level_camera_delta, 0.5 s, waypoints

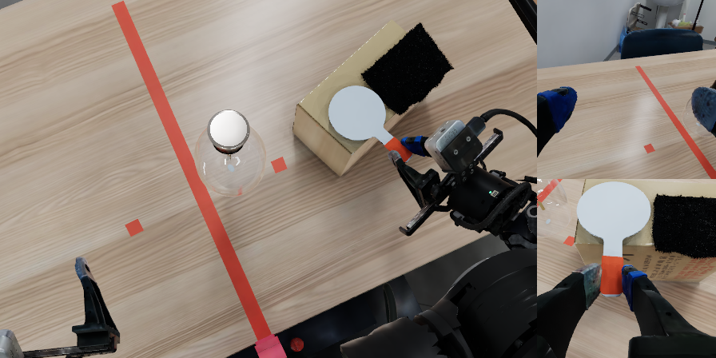R 160 775 252, -62 48 62, 71 0 71, 15. L -234 659 91, -9 10 99, 99 -4 10, 92. Camera 895, 0 96 27, 100 0 0

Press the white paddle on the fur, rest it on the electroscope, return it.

R502492500500501499485
